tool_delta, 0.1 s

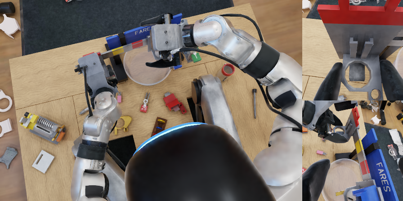R -7 516 258, -81 58 12, -11 -35 93, 85. L -154 652 234, -28 59 76, 94 0 35, 49. Camera 942, 0 97 22, 100 0 0

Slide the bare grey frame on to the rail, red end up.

R500500500500500500501 L502513499496500499458
